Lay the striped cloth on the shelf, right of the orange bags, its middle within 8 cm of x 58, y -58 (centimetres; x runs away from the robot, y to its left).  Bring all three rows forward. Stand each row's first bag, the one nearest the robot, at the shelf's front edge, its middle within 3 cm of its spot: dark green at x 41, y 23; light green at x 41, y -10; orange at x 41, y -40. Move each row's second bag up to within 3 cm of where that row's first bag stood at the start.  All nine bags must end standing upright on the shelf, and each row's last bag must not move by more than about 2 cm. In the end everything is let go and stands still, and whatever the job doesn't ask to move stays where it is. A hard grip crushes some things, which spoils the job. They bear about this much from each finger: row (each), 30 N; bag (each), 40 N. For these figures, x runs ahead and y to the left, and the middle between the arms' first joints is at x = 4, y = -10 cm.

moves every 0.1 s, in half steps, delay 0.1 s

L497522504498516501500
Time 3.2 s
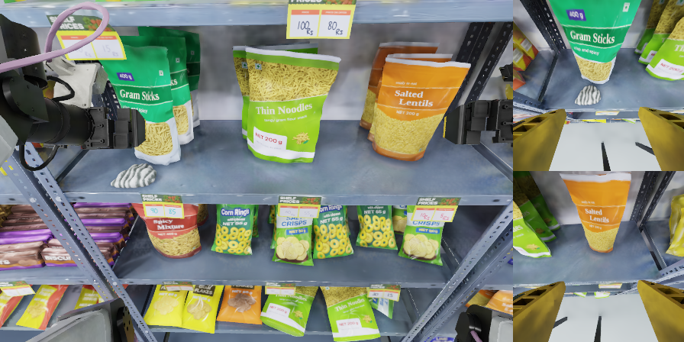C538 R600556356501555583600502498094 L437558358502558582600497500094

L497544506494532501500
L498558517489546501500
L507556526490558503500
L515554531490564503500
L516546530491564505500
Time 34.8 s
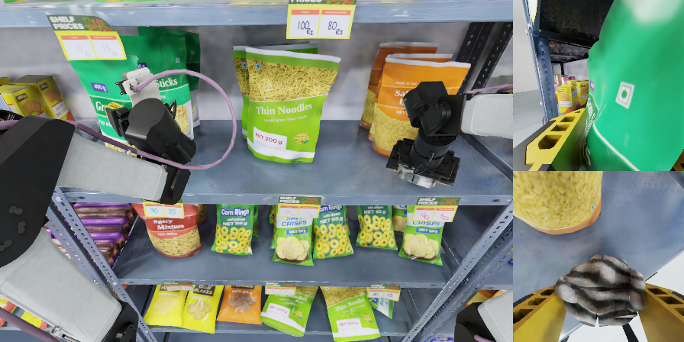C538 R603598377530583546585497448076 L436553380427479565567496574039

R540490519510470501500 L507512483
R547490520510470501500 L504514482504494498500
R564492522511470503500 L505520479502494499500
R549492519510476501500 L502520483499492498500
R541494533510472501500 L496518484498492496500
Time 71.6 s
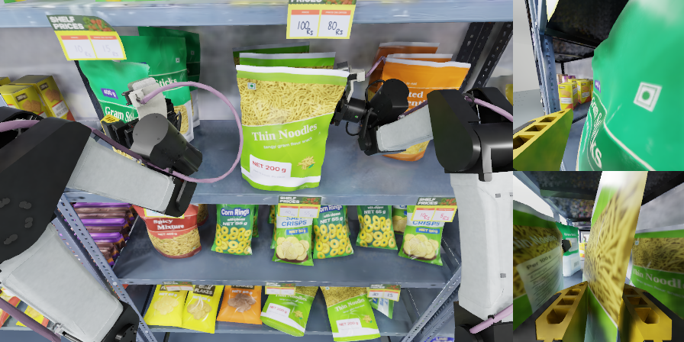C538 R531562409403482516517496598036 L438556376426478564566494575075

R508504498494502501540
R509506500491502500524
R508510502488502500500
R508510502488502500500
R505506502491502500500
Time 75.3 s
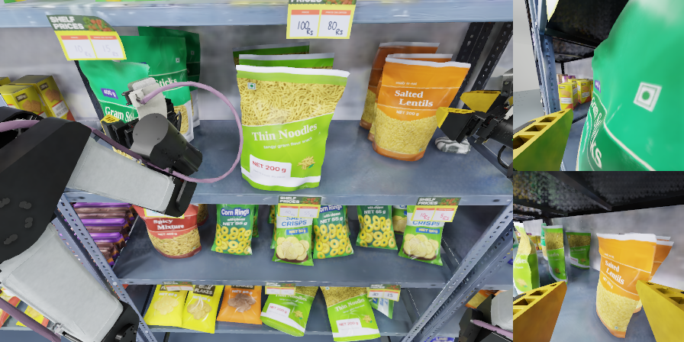C538 R608555387443489581582491556092 L438556376426478564566494575075

R532496533499506498500
R517508543
R511510549496498500500
R507510546
R503508539
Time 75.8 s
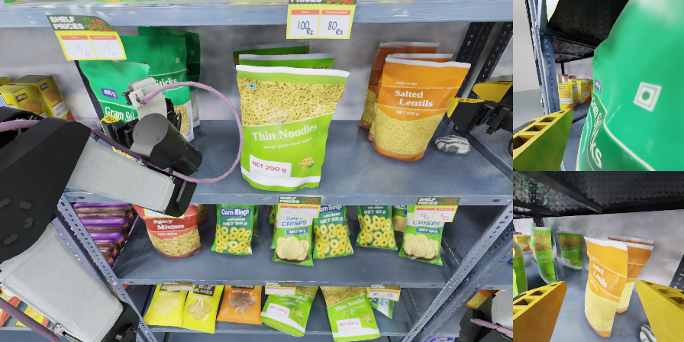C538 R612553392445490583584490554092 L438556376426478564566494575075

R503508535
R503510535496498497500
R503510535
R502510533
R502512529
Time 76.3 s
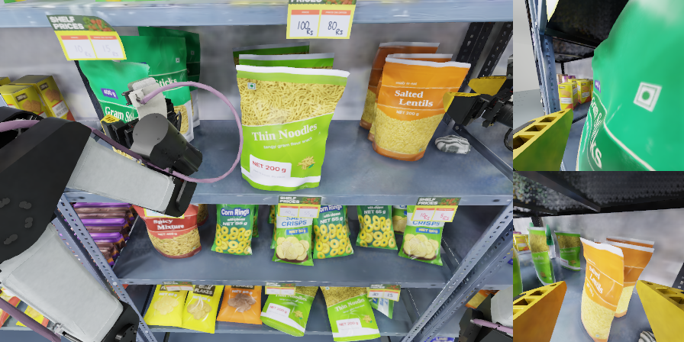C538 R612552396445491583583490554092 L438556376426478564566494575075

R502514524
R502514520
R502512517
R501510515
R501510515
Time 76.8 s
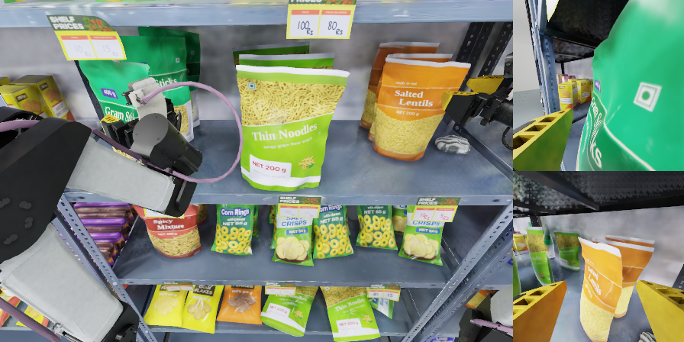C538 R613552397445492583583491554092 L438556376426478564566494575075

R500510512
R499506507
hold
hold
hold
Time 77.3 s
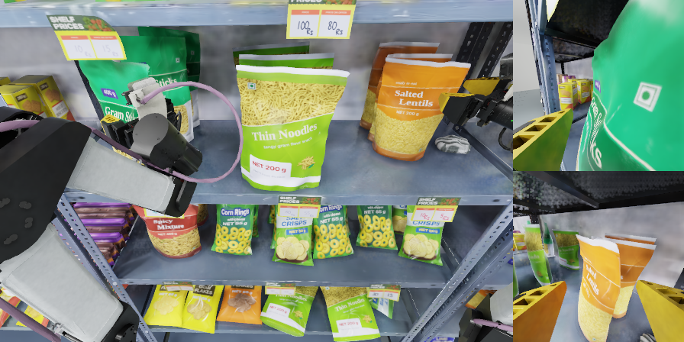C538 R613553399444492583583491555092 L438556376426478564566494575075

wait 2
R484502516499488498500
R465504533495476496500
R458508541494466494500
R457514535490460494500
R469522526488460495500
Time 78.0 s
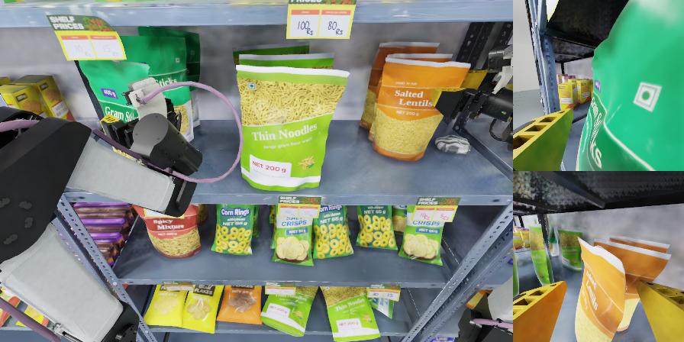C538 R608552406434494575575487565092 L438556376426478564566494575075

R477526520486460496500
R478528514486462496500
R479530511486462496500
R481524503487472498494
R485520494489480501494
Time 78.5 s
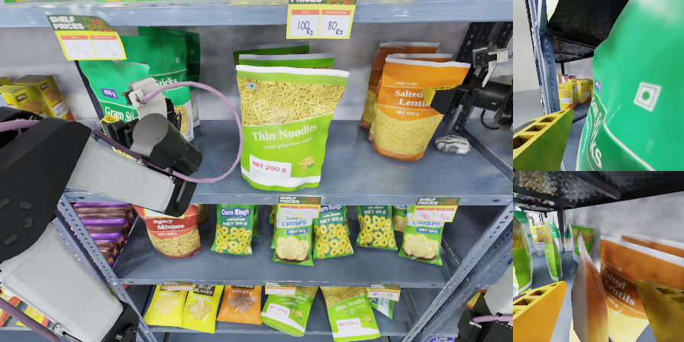C538 R606554412421500561560487579089 L438556376426478564566494575075

R489520488490488503489
R492518489493490504489
R492516490493492504489
R493516492493492504489
R494516494495494503489
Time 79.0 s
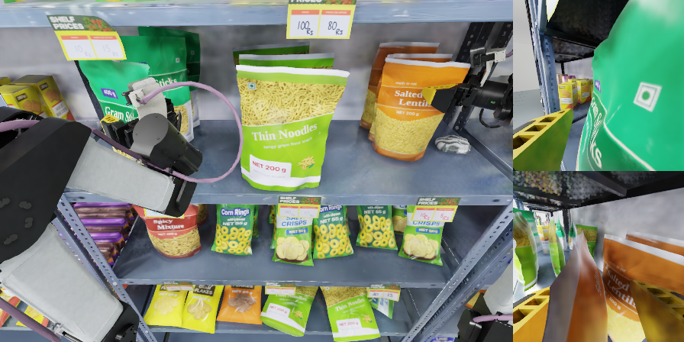C538 R605555411419500558558487581071 L438556376426478564566494575075

R498514496495496503489
R499514498495498503489
R500512500495500503489
R500510500495500503489
R500510500495500503489
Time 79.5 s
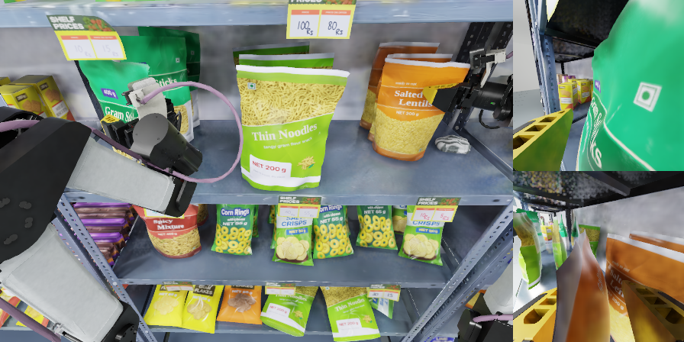C538 R604556411418500557556488582050 L438556376426478564566494575075

R501508502496502502489
R501508502496502502489
R501506502498502501489
R501504502498502501493
hold
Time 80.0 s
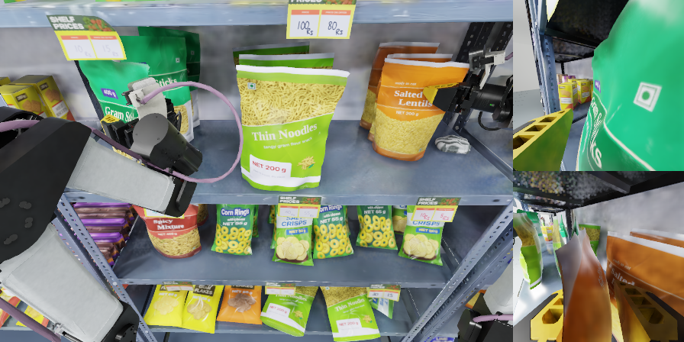C538 R604557410417500556556490582031 L438556376426478564566494575075

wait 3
R500498500
hold
R500496500500500500494
R500496500500500500494
R500496500502500499493
R500494500
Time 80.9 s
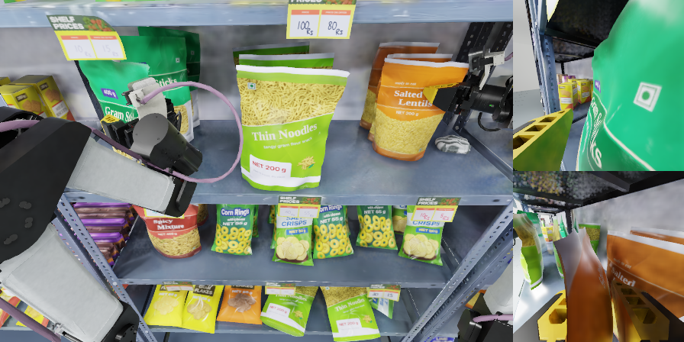C538 R604557410417501556556491582024 L438556376426478564566494575075

R500494500502500499495
R501492502
R501492502504500498494
R501492502504500498495
R501490502504500498494
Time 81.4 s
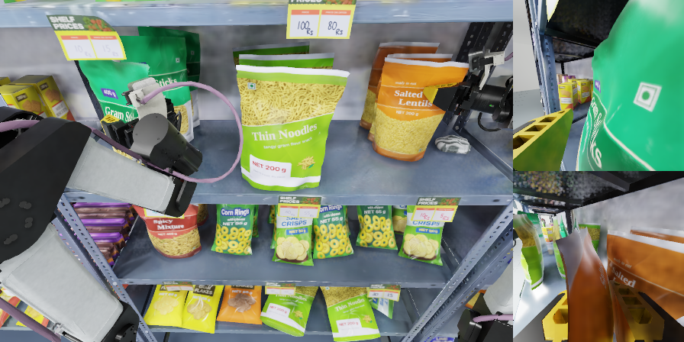C538 R604557410417501556556492582021 L438556376426478564566494575075

R501490502504500498504
R501490502
R501490502
R500476500
R500464500
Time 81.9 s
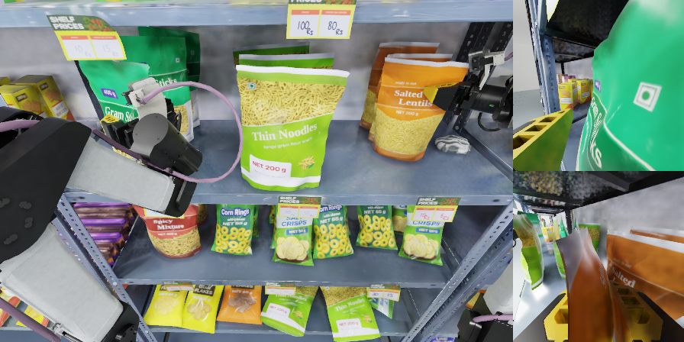C538 R604557411417501556556493582019 L438556376426478564566494575075

R499454498
R498444496
R498448496507500496500
R497454495509500495500
R496462493511500494500
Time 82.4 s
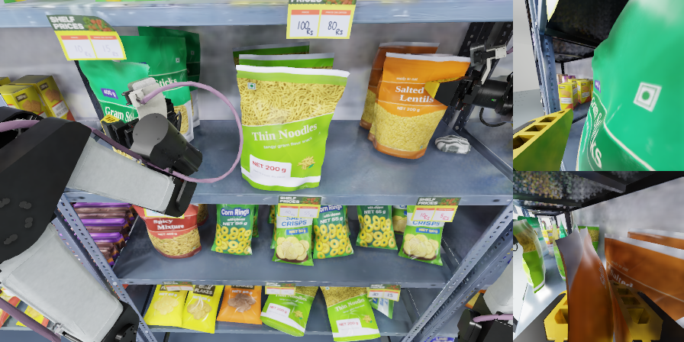C538 R605554412417501556556496583019 L438556376426478564566494575075

R498464492511500494500
R498462492512500493500
R498462492512500493500
R498462492512500493500
R498468492511500494500
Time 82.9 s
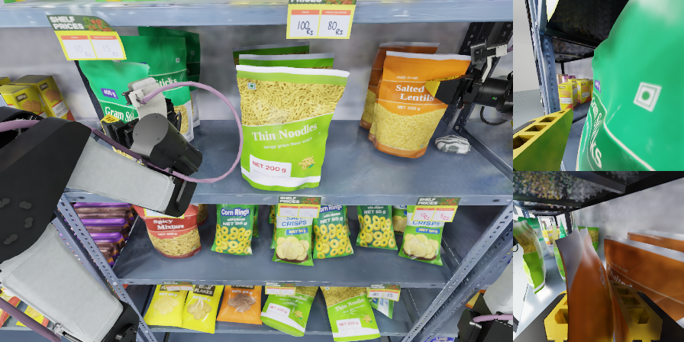C538 R605553412417501556556495583019 L438556376426478564566494575075

R497474490509500495500
R497478490507500496500
R498480492507500496500
R499484494505500497500
R499492498
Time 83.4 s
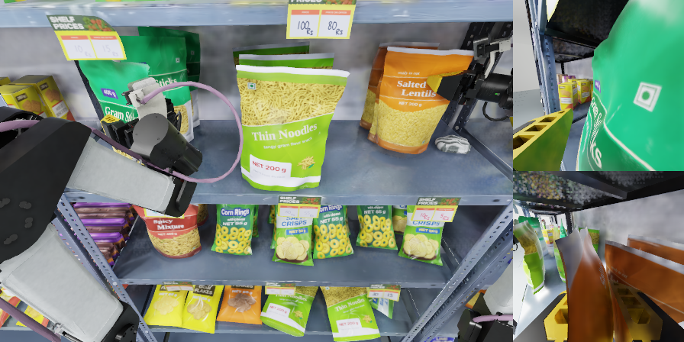C538 R604550411417501556556492582019 L438556376426478564566494575075

hold
hold
hold
R492502473
R481502444500504500500
R480504443
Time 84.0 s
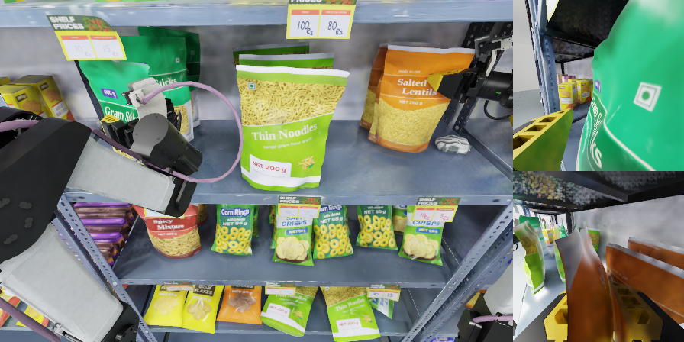C538 R603550408418501557556491582019 L438556376426478564566494575075

R476504436
R483510436500506500500
R483526427495506503500
R481526424493508504500
R480520426495508503500
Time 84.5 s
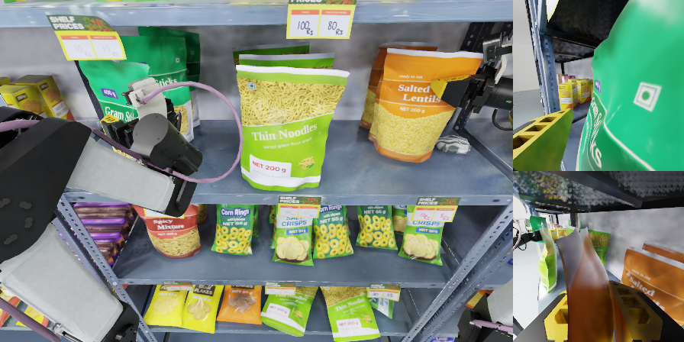C538 R597548393419501558558489581019 L438556376426478564566494575075

R481520431496506502500
R491522455495506503500
R495526466493506504500
R498532471492504507500
R500534479490504508500
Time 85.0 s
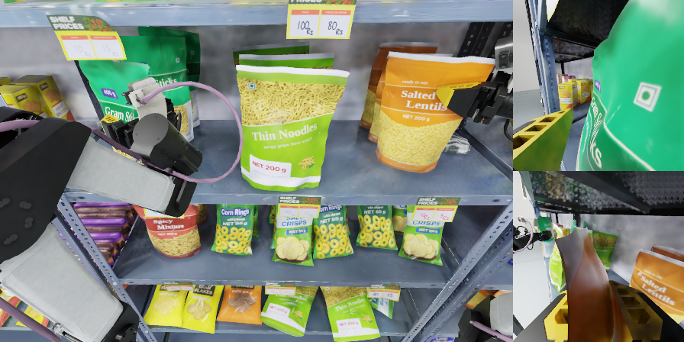C538 R593548381420500561560485579019 L438556376426478564566494575075

R505540488490504508500
R509542495489502506500
R508546498489502506500
R511544496489500506500
R511546494489500508500
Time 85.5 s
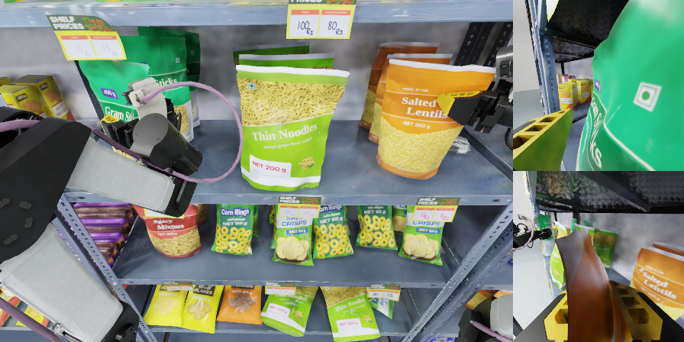C538 R593550379421500562561485578019 L438556376426478564566494575075

R515546494489500508500
R511542496489500508500
R511540496488498507500
R511544496488500507500
R511546496487500509500
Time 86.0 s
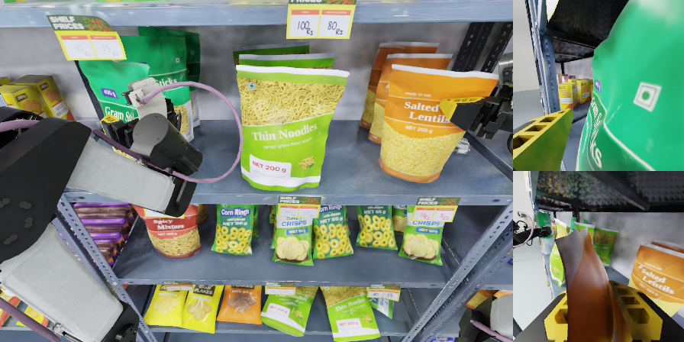C538 R595552378422500562561483577019 L438556376426478564566494575075

R508542498487500509500
R504540500487498509500
R505534502487498509540
R506534503487498509540
R506536503485500510531
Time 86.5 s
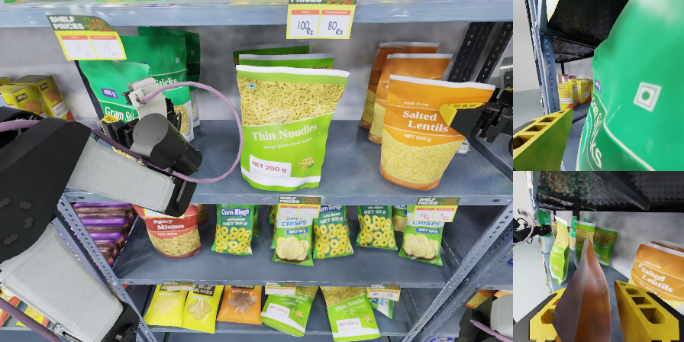C538 R595552377422500562561481577057 L438556376426478564566494575075

R506538503483500511509
R505534504485500510505
R504522503489500508500
R501510502493500504500
R498508501495500503500
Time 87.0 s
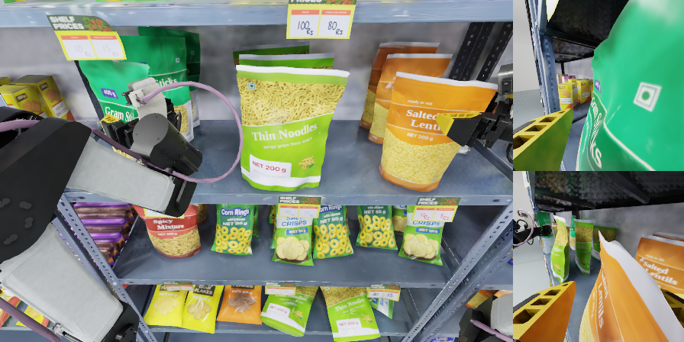C538 R596556378422500562562488578066 L438556376426478564566494575075

R499506503
R498504501
hold
hold
hold
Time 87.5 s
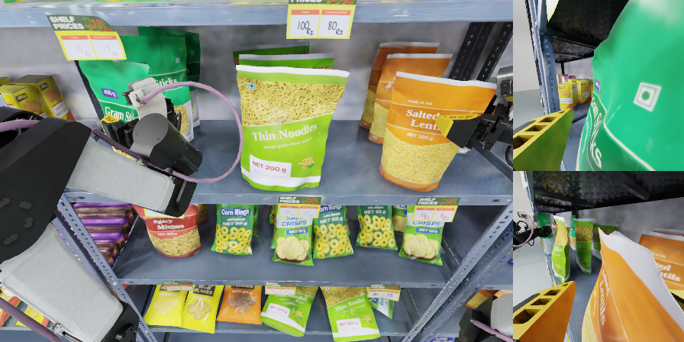C538 R596557378422501562562490578066 L438556376426478564566494575075

hold
hold
R501496502
R522490490500508500500 L520498491499506498500
R541486480501516502500 L542494481499514498500
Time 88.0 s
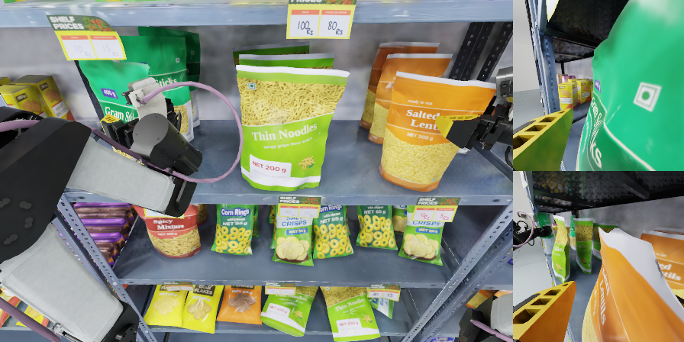C538 R597557378422501562562491578066 L438555376427478564567494574075

R560482465501526502500 L562492468500520496507
R568476454504532500500 L566492455499520494507
R554470457507528496500 L550496459497514495500
R554472457507526496500 L551500461493512495491
R558480459505528497500 L554502461490512494494
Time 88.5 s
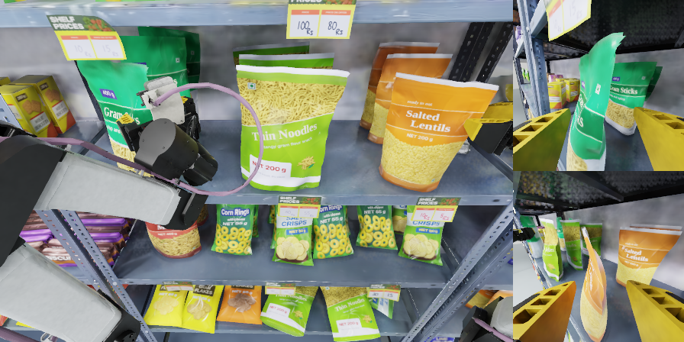C538 R610556371435500576576495565066 L452552370437479575578490562078

R566488457504530498500 L564502458489514492494
R564492488504532498494 L564502483489510492488
R563494520502534499494 L561504512492504493494
R553496535502532499489 L552502529493500495488
R540498560502530499489 L532504551495496496488
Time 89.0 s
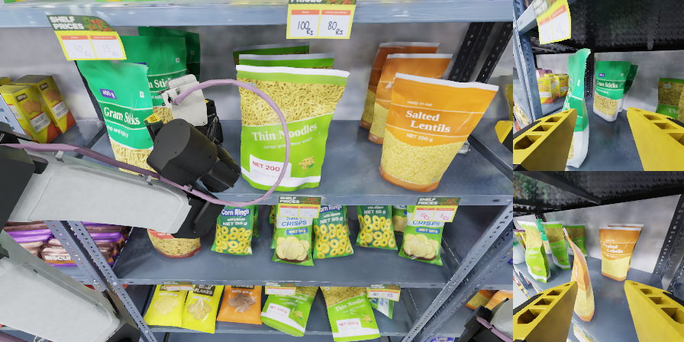C538 R624557369453500588588501547055 L468551370445485582583489554059

R523496579504526498489 L512502564498494496488
R510494593505526497492 L502498579500492496491
R514488568506522494500 L500502562499496498493
R518482566508522493500 L496502564500498500492
R518476575510520492500 L487500568500500500495
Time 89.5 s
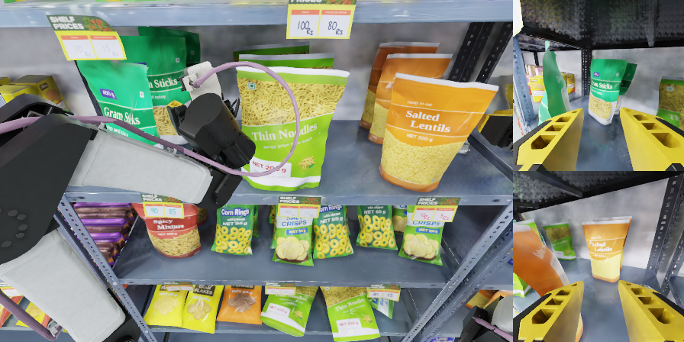C538 R624561382461502592592505539045 L468551380440486579580488558044

R513476591510518492500 L477496588501498497500
R508478569510512492500 L486498567
R506476565511512492513 L486504567
R503474569513512491513 L484506570
R500472587513510491508 L474504585
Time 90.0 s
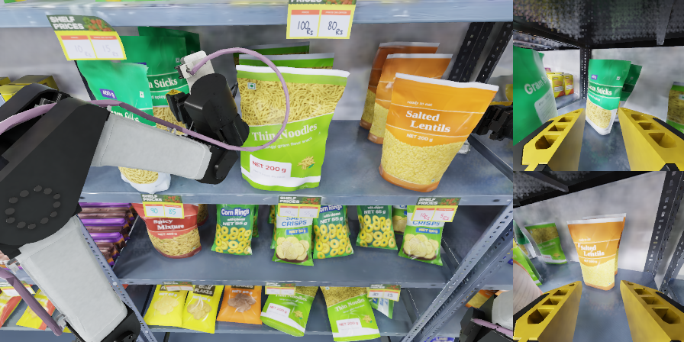C538 R624562396466503594594505534057 L463550392438487577578486561042

R498474567513508491500 L479504566
R501472565513504491516 L486508567498506501515
R502470570514500492516 L489508572500508500515
R500470587514494492508 L484508588501510502508
R494476565511494494500 L482508567500508500500
